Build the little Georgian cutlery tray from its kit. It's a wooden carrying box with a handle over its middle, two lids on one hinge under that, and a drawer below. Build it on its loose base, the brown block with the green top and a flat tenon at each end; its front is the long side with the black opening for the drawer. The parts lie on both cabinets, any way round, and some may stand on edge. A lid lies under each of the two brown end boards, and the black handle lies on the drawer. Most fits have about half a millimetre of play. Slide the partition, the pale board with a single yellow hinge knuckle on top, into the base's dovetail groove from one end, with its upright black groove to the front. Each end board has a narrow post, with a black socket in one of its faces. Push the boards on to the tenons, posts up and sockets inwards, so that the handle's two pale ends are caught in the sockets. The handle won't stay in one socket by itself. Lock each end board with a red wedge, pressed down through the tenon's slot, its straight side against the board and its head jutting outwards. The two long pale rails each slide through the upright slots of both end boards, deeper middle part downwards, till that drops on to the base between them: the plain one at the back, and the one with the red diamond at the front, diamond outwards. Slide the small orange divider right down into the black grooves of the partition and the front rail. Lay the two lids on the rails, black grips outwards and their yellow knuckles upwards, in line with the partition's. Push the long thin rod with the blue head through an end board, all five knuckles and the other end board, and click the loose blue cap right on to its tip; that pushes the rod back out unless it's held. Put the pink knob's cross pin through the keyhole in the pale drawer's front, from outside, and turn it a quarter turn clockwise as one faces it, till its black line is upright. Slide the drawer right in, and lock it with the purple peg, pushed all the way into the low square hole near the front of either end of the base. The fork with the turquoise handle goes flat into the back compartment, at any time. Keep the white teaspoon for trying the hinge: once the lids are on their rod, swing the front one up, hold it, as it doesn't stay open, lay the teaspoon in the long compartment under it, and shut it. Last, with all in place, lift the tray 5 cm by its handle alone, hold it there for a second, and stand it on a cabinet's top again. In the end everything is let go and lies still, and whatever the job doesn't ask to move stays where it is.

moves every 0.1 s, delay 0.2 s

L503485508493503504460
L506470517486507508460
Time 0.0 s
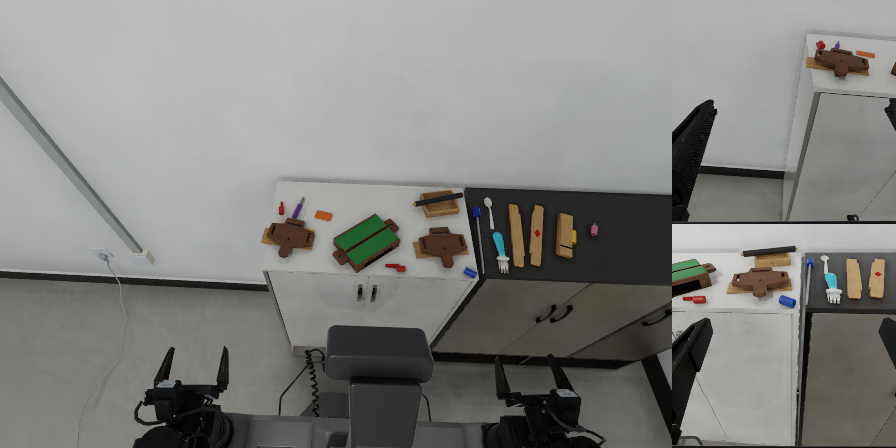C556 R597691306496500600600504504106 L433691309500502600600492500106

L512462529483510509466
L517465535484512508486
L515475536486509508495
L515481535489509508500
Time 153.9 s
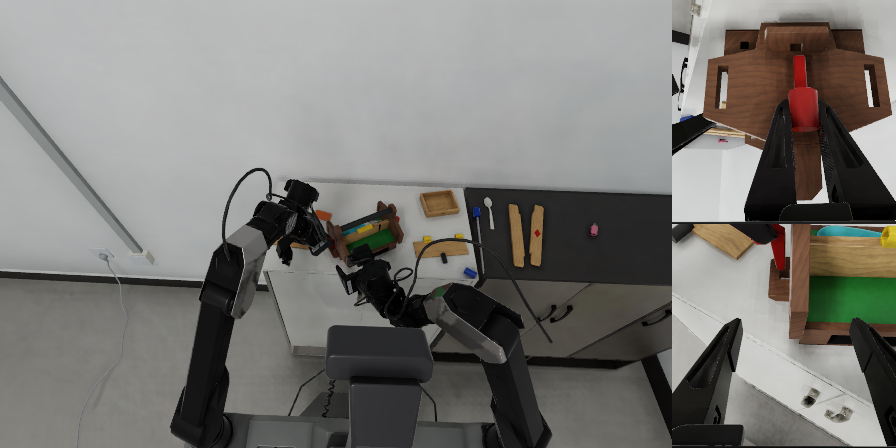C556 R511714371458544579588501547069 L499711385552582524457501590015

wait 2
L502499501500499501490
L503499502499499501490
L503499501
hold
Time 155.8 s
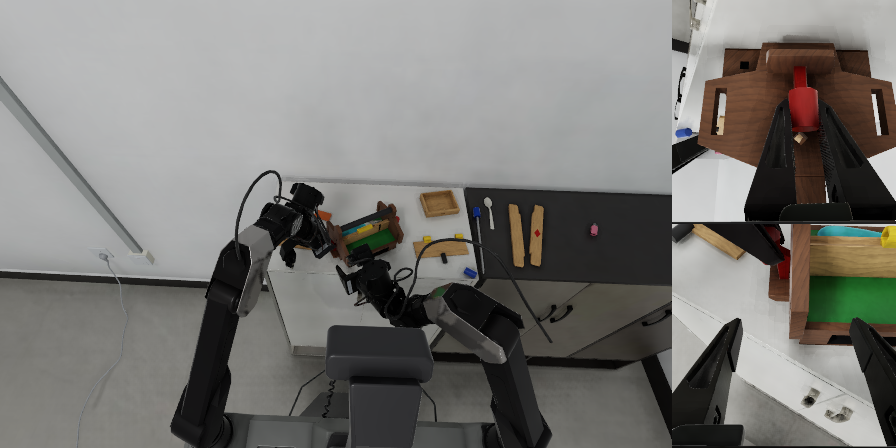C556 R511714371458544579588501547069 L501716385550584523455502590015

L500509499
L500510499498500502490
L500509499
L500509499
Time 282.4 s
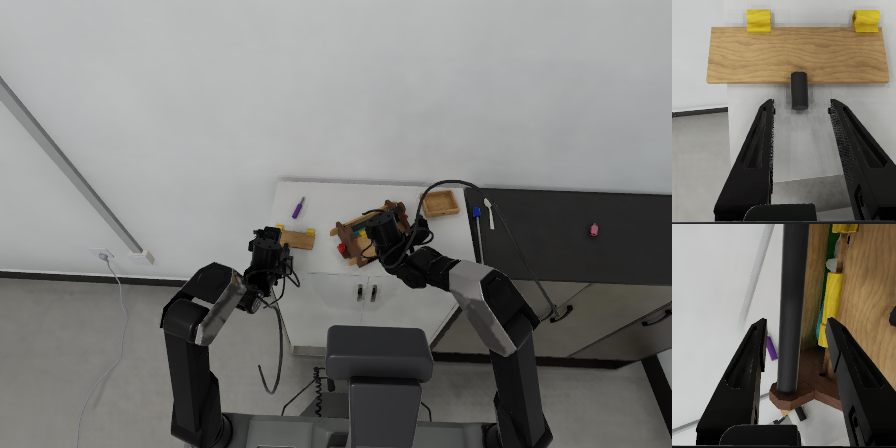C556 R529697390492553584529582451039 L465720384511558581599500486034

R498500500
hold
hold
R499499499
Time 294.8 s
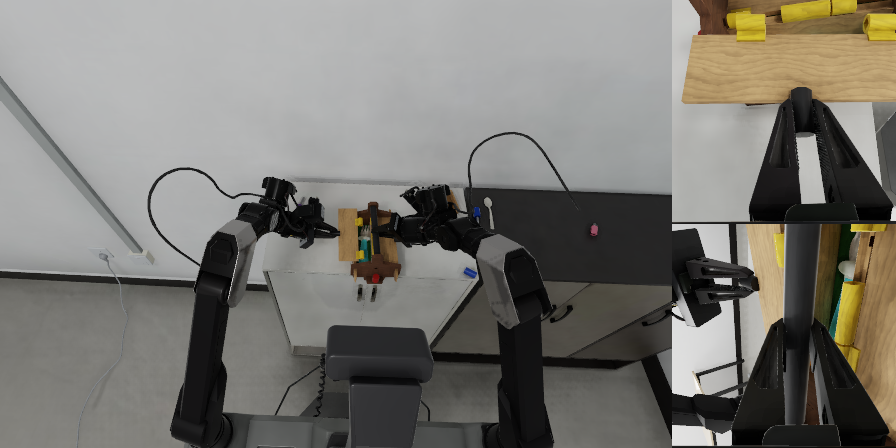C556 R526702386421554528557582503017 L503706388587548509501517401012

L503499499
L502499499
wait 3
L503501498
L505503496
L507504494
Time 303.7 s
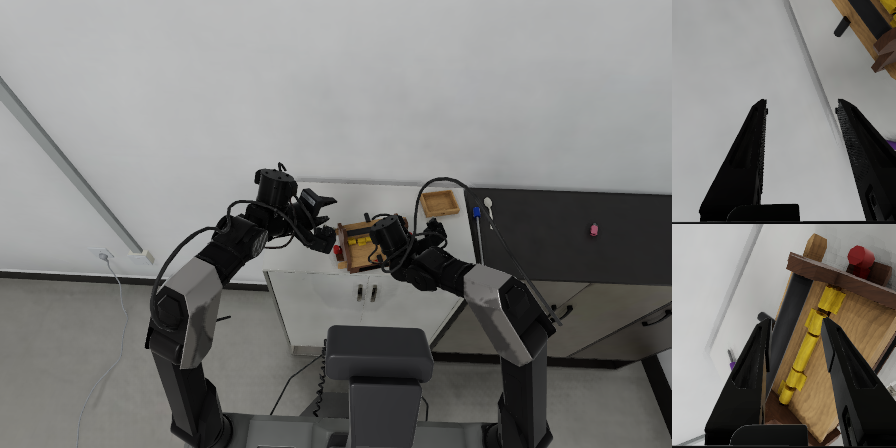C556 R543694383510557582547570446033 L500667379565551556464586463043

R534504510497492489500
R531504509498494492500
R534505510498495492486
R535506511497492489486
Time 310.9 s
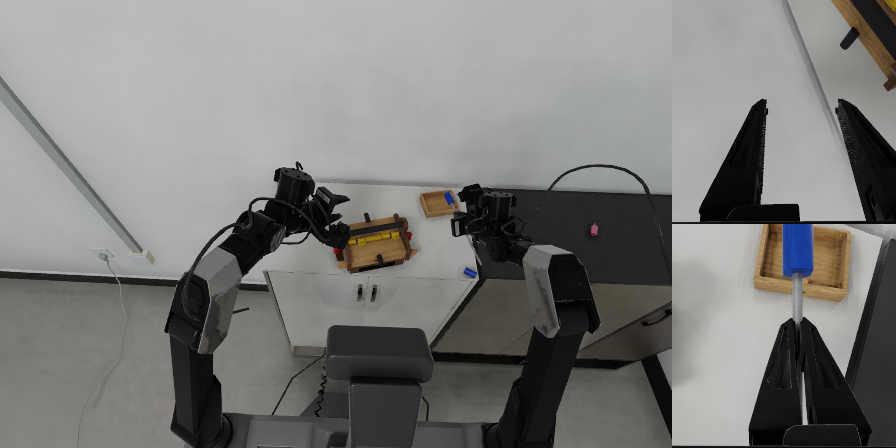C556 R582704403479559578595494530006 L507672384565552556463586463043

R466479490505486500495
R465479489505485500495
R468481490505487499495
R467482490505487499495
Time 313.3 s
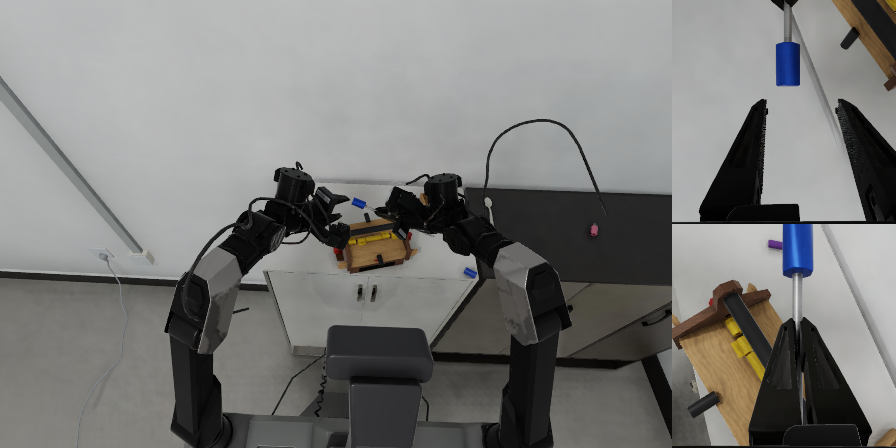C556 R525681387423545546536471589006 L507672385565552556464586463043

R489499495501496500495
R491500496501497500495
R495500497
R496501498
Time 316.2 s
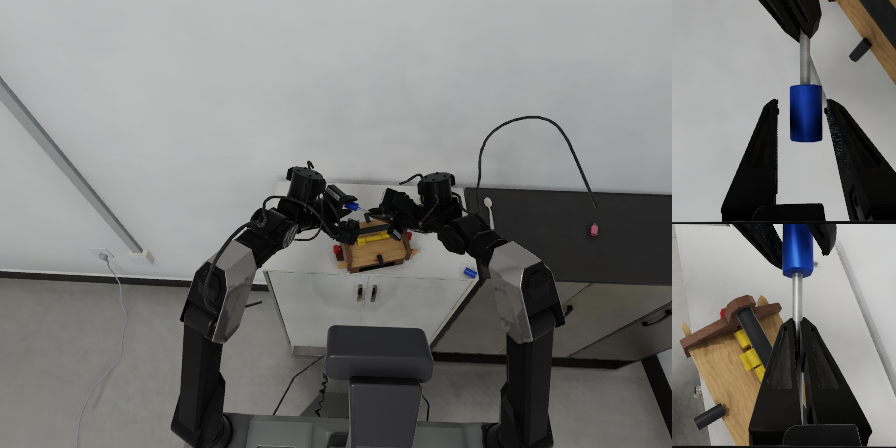C556 R521680386421544542531469590006 L513676390566550556465586463024

L502500500500501500483
L501500500500500500483
hold
hold
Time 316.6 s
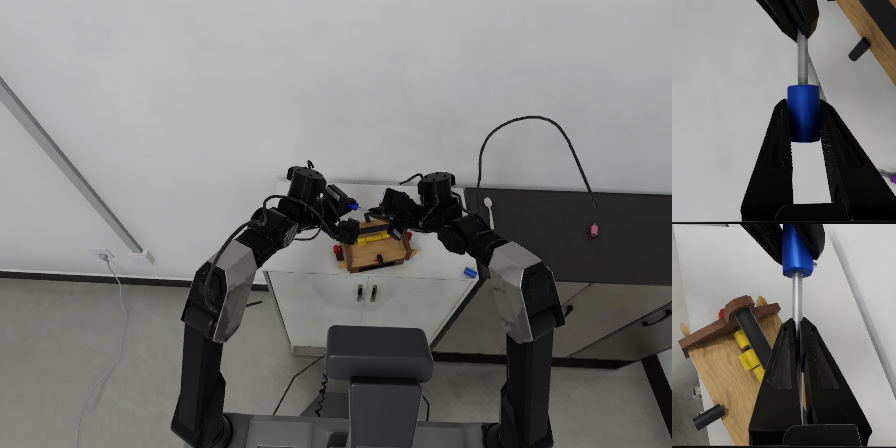C556 R522680386421544542531469590006 L513676390566551556465586463017

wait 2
R500500500500500500514
R500499500500500500512
R500500500500500500509
hold
L498501500
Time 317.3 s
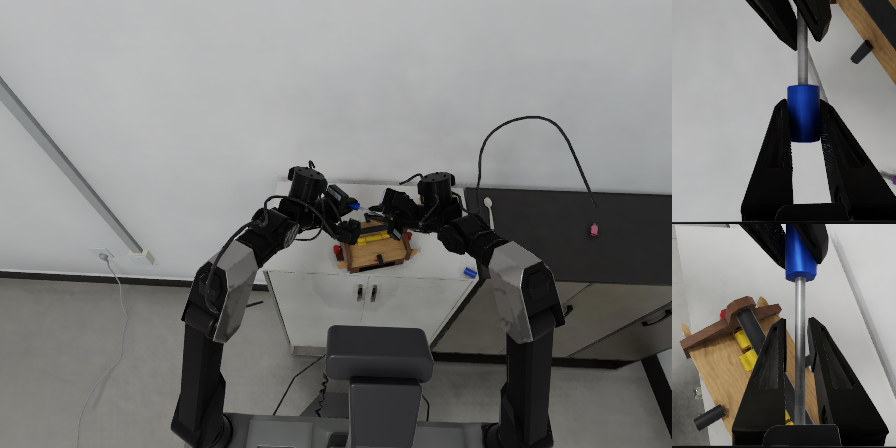C556 R521680386421544542531469590016 L513676390566550556465586464017

L498501500
R504498499
R507497498
R509496497
R509495497
R511496498
R511497498
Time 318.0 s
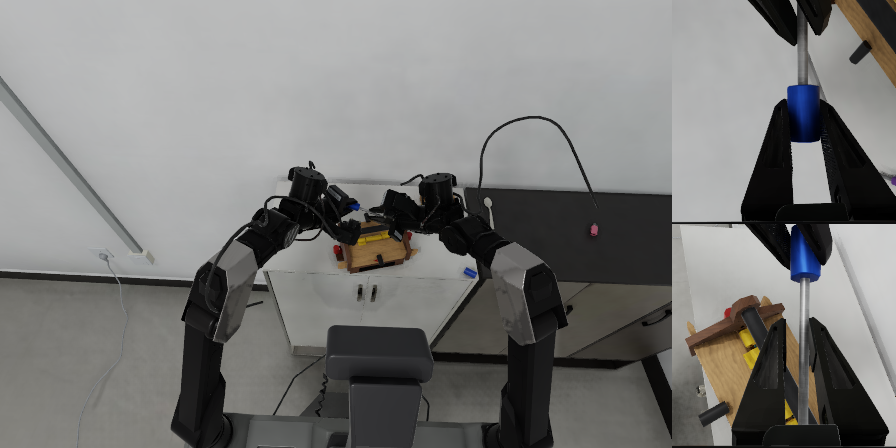C556 R522679384420544541530469590016 L513676389566550556465586463017

R510497499
R508497500
R506498501
R504500501
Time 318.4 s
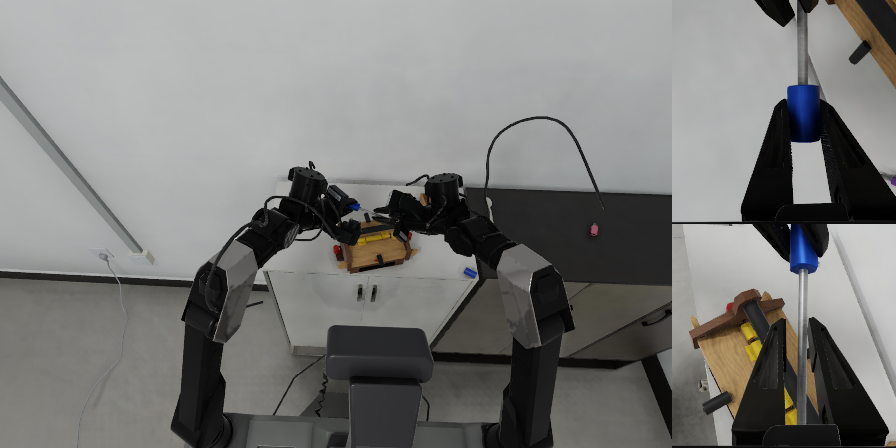C556 R524678383420544541530469590016 L513677389566550556465586463017

R503501501
R503501501
R503500501
hold
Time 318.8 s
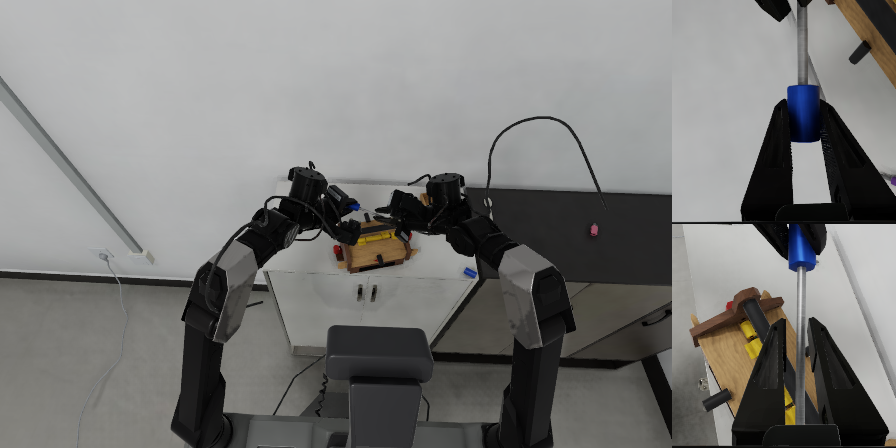C556 R525678383420544541530469590016 L513677389566550556465586463017

hold
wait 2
R502496499501500499500 L486505499495498501490
R505491497502499499500 L472510498490496501490
R507487496503498499500 L462512499488495501490
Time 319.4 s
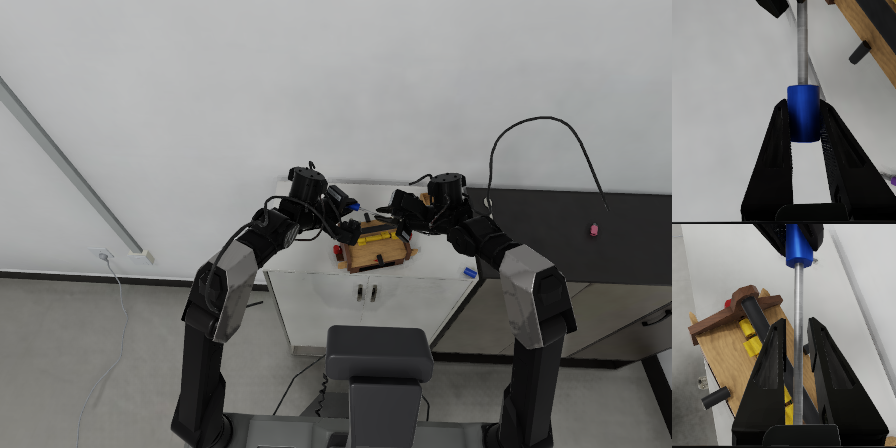C556 R526678383421545542530469590016 L513677389566551555465586462017

R503494498505497499522 L461509496488494501490
R497504499507495497522 L462509494488494501490
R494511499507495496512 L467507493490495500490
R493516499506494496500 L466506492489494499490
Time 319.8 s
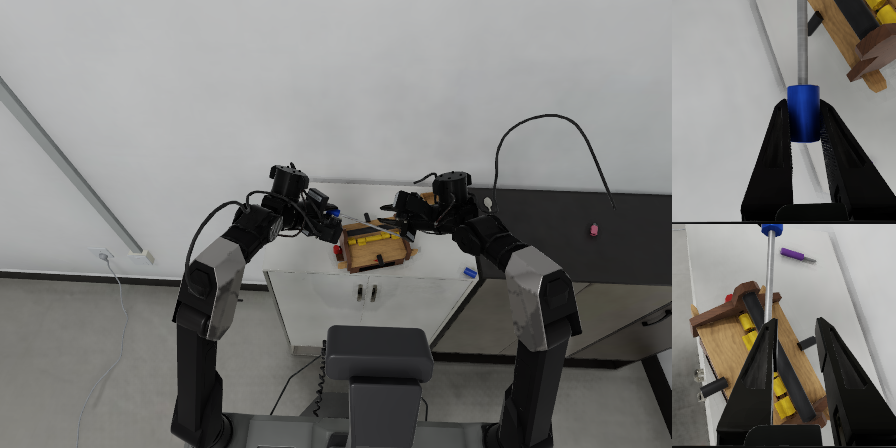C556 R527676382420544541526464589031 L500682388561562550466577446017

R492518500506494496500 L465507489487494499490
R492516500505495496500 L469504490489494499490
R490517499506494495500 L470503488489493498490
R489518499508493495500 L469501485488493497490
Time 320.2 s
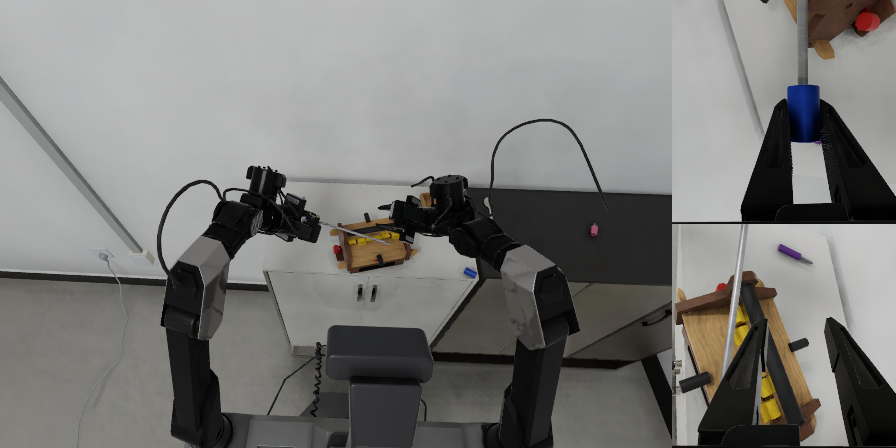C556 R526680383420545540517453587038 L487686385558569543471567432017

R491516499505495496500 L474501488491494498490
R491518499505495496500 L475502486490493497490
R490519500508493495500 L473502481487492496490
R491516499505495496500 L478501486490494497490
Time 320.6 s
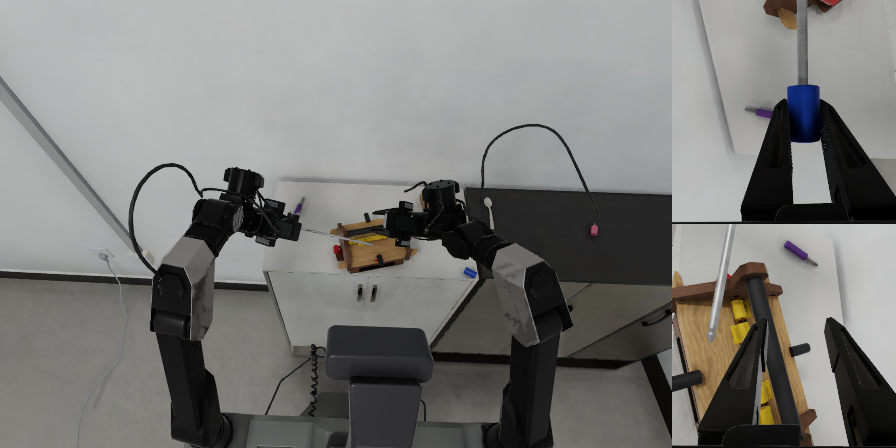C556 R524685383420546538508444583038 L477687380556574537479556420018

R491517499505495496500 L479501488491494497490
R490518499508493495500 L476503484488492495490
R487523500509492494500 L471506482485490494490
R485527500509492493500 L471509483484490494490
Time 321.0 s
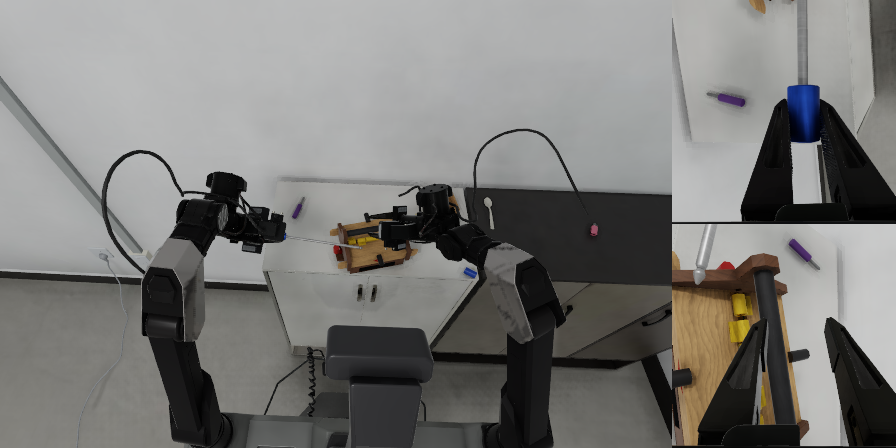C556 R522690383420547537498436576038 L468689374557577530488544411018

R477527504506495495500 L475514486484489494490
R470525508502497498500 L477518490485489494490
R477517505 L482527497487491494490
R488509502 L486533504488491494490
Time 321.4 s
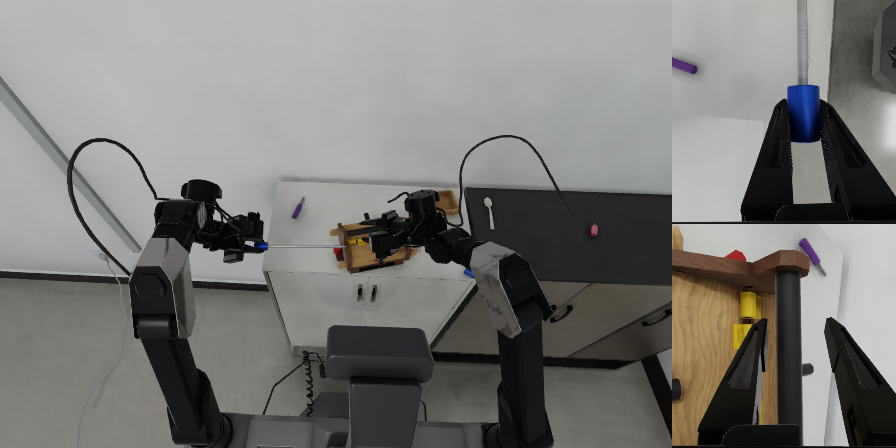C556 R517699385420549536487428568038 L458692368559577522504525403018

R496504500 L490531507491493496490
R497499500501500500462 L492532507492495496490
R497499500500500500462 L494532506493495496490
R497500499500500500476 L494530505494495497490
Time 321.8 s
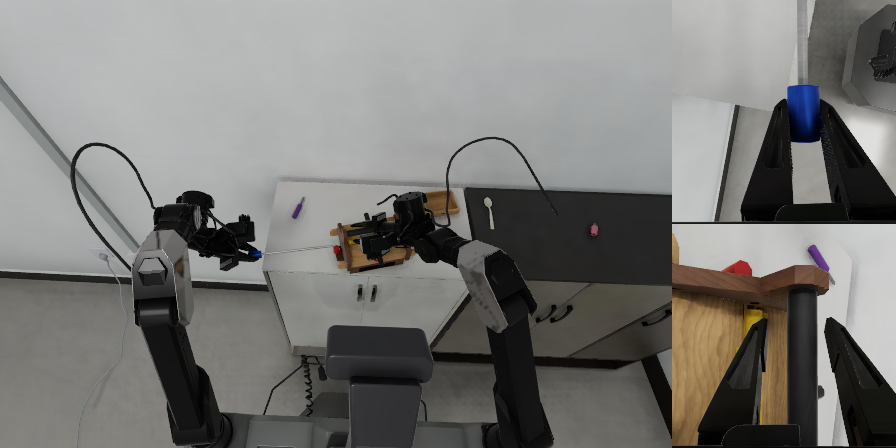C556 R513703386420550534485429569031 L454704369562577517516509402018

R497500499500500500484 L495525504495496498490
R497500499500500500483 L504512504498498499490
R498500498500500500483 L511503504
R498499498 L513498503
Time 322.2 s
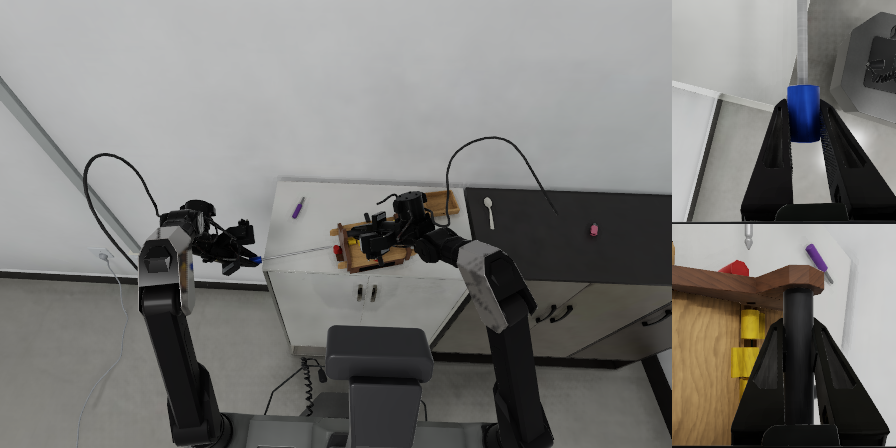C556 R513702386420550535485429568017 L452714371563576514522500402018

R498499499 L512498502
R499503499 L507499502
R500507499 L503499501
R500507500
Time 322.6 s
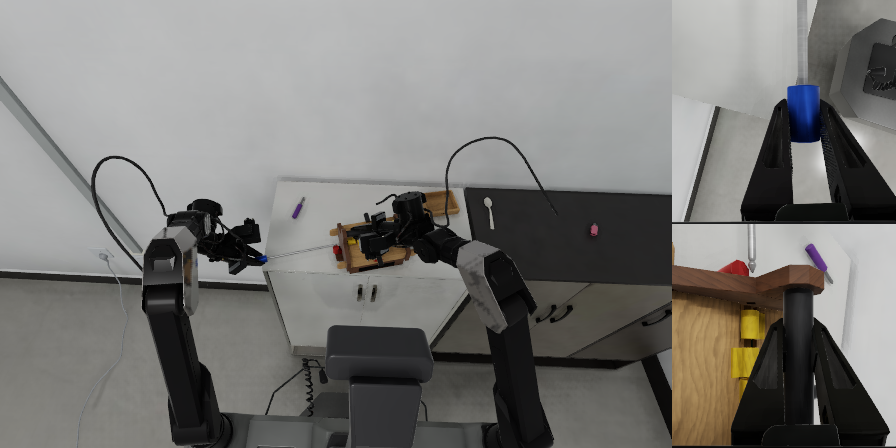C556 R512702386421550535486428568017 L456714372564576515522500403018

R501509499
R501509499
R501509499
R502508499
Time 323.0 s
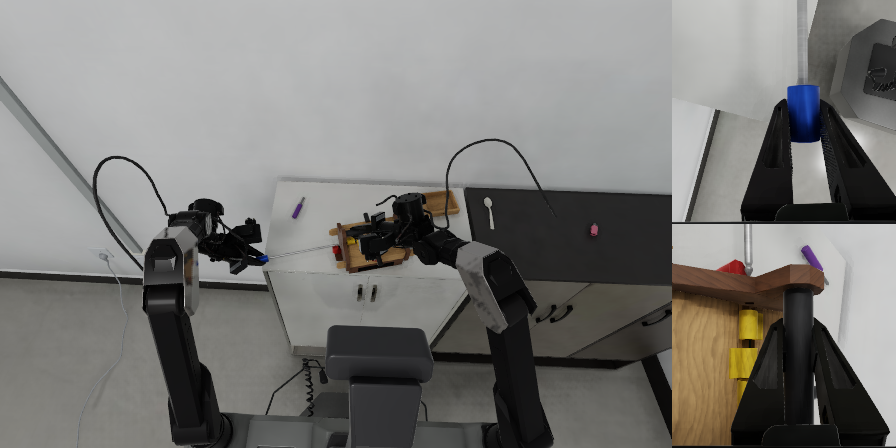C556 R512702386420548536486427566017 L456714372564576515522500402018

R502508499
R502508499
R502508499
R502508499
R502508499
R502507499
R502507499 L502500502
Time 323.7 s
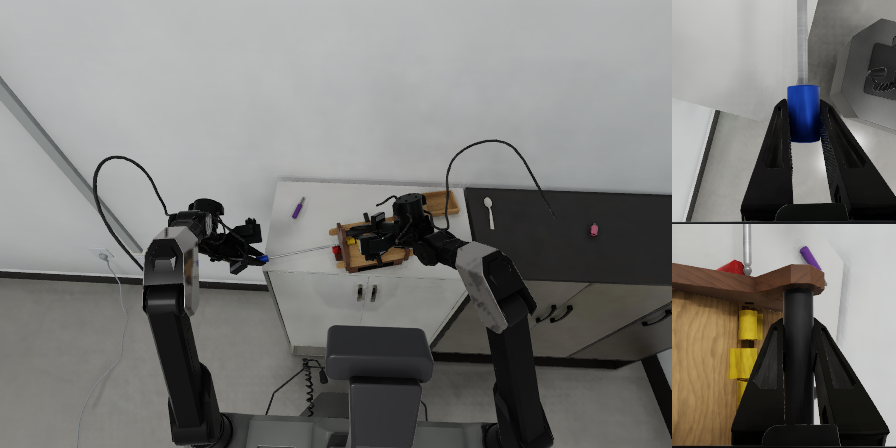C556 R512702386420547536487426566017 L456714372564576515522501402018

R502507499 L504499505499502501490
R502507499 L504499505
R502507499 L503500504
R502507499 L502502501
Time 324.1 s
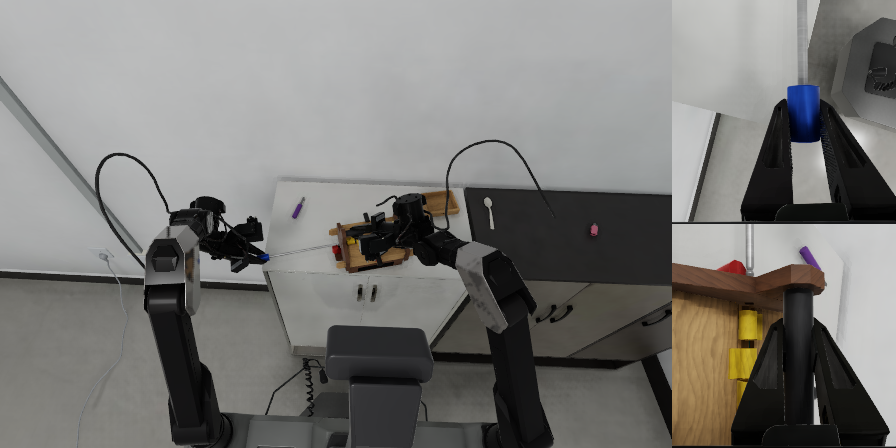C556 R512702386420547536487426566017 L457713373563576514521501402018

R501507499 L503501501
R502507499 L503501500
R502507499 L505502501
R502507499 L507501501
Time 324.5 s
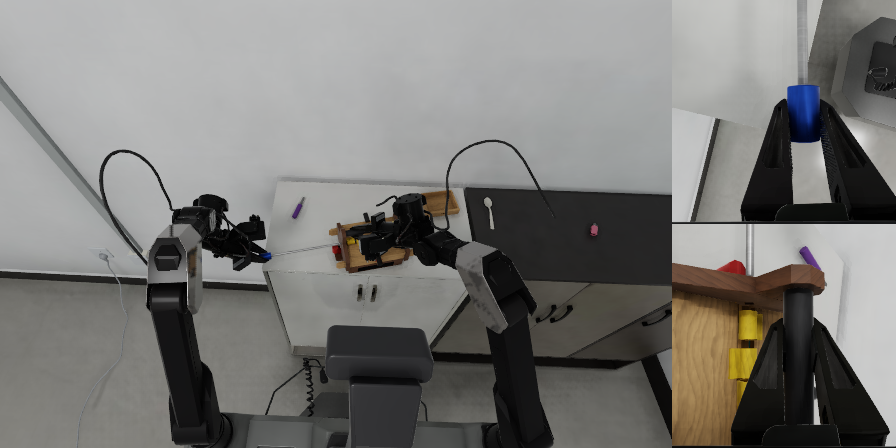C556 R512702386420547536487426566017 L458713373563576514520501402018

R502507499 L506501500
R502507499 L505502500
R502507499 L506502501
R502507499 L506502501
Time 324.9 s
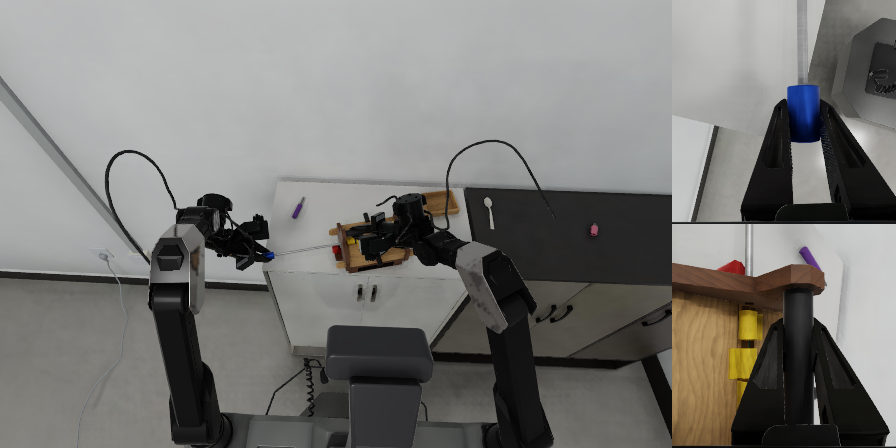C556 R512702386419547536487426566017 L460714374563577514520501402018

R502507499 L504501500
R501507499
R502507499
R502507499 L500502500
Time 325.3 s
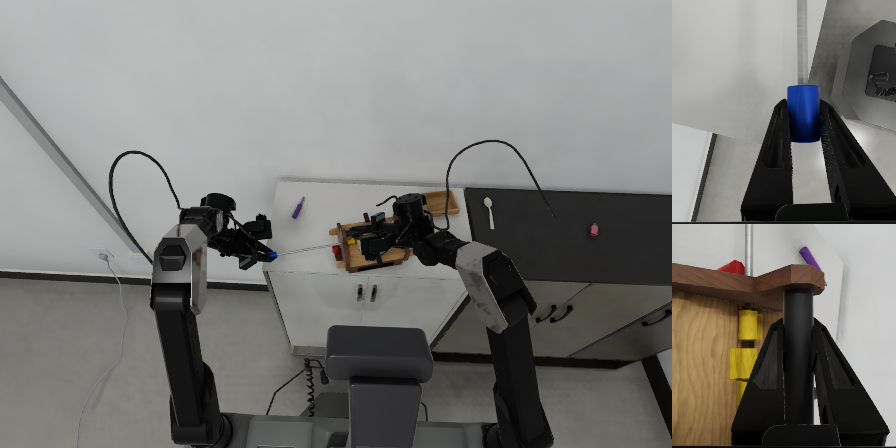C556 R512702386419547536487426566017 L461714374563576514520501402018

R502507499 L500502500
R502507499
R502507499
R502507499
R501507499 L503501500500500500508
R502507499 L506501501
R502507499 L508500501
R502507499 L508500501
R502507499 L508500502
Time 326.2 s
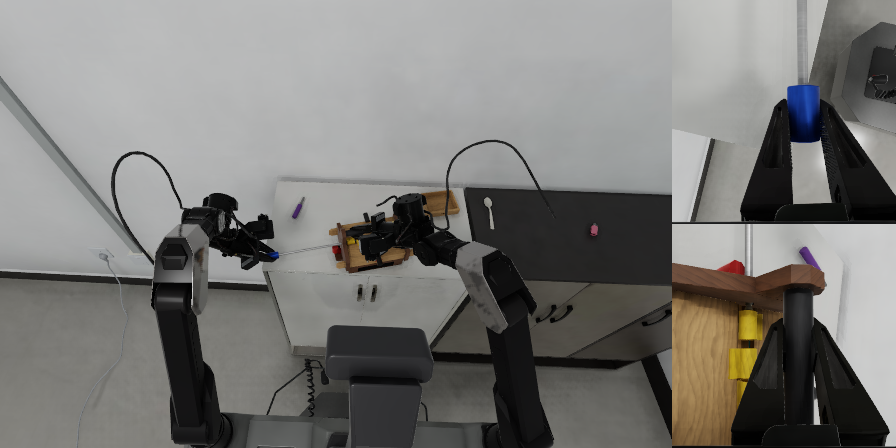C556 R512702386419547536487426566017 L463714374563576514520501402018

R502507499 L508500502
R502507499 L508500502
R502507499 L506500501
R502507499 L506499502
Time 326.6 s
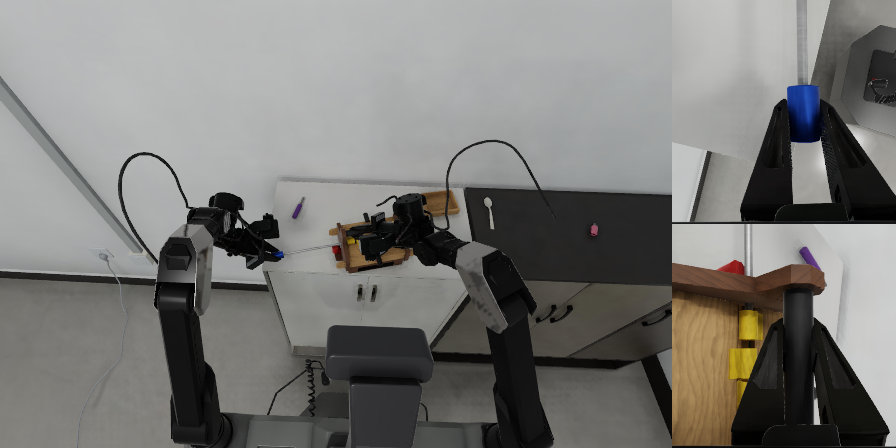C556 R512702386419547536487426566017 L466714375563576513521500402018

R501507499 L506499502
R501507499 L508499502
R502507499 L508499503
R502507499 L508498503
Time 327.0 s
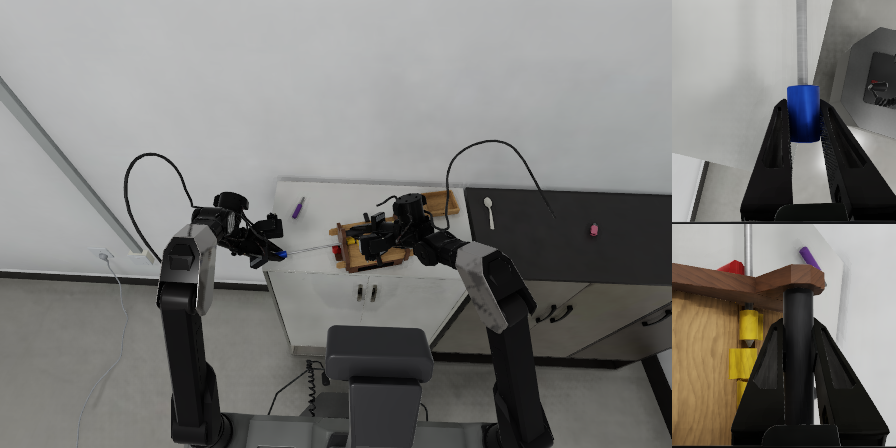C556 R512702386419547536487426566017 L468714375563576513521500402018

R501507499 L508498503
R502507499 L508498503
R502507499 L507499502
R502507499 L507499502
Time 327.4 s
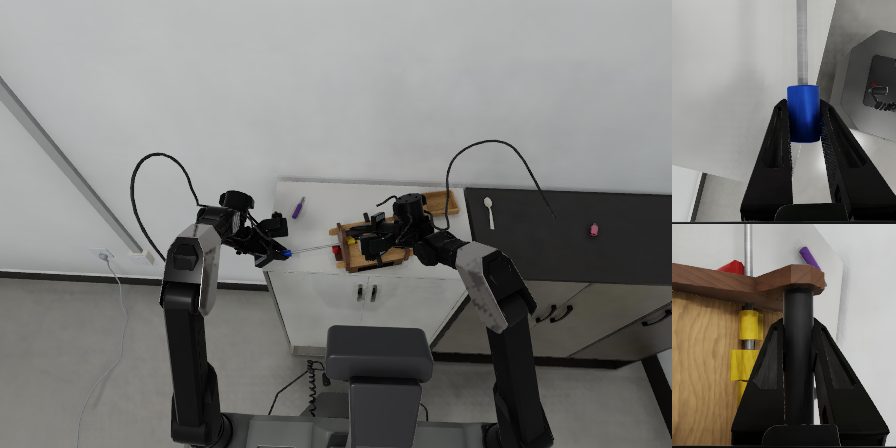C556 R512702386419547536487426566017 L471714376563576513521500402018

R502507499 L508499502
R501507499 L508499502
R501507499 L508499502
R502507499 L508499503
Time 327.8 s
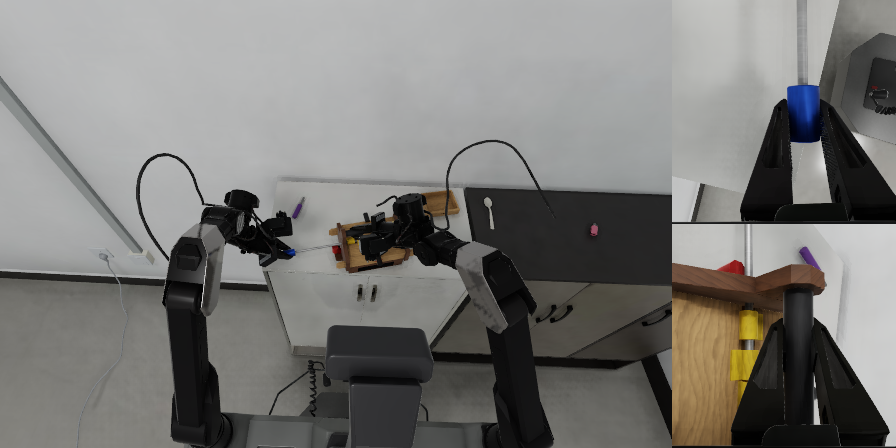C556 R512702386419547536487426566017 L473714377563576513521500402018

R502507499 L509499503
R502507499 L510499503
R501507499 L510499503
R501507499 L500500500500500500500
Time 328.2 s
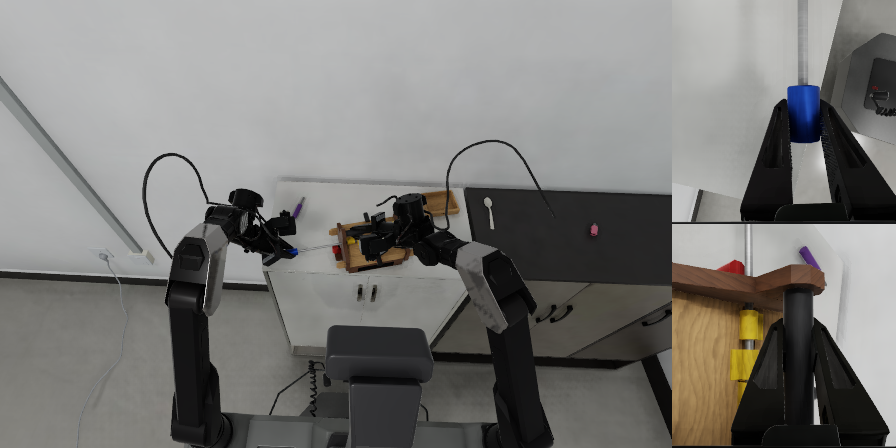C556 R512702387419547536487426566017 L475714377562577514521500402018

R500507498 L500500500
R500507498
R500507498
R500507498 L498500500
R500507498 L495500499
R500507498 L493500499
R500507498 L494500499
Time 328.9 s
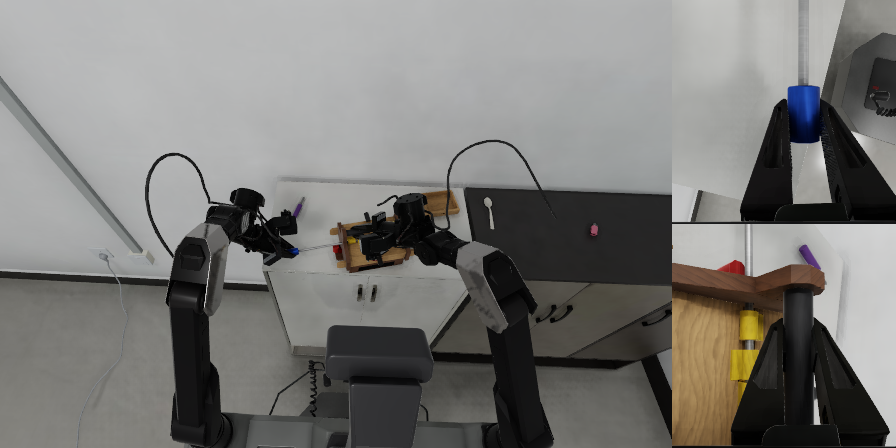C556 R512702387420547537487426566017 L475714377562577514521500402018

R500507498 L495500499
R500507498 L496500499
R500507498 L497500499
R500507498 L497501499
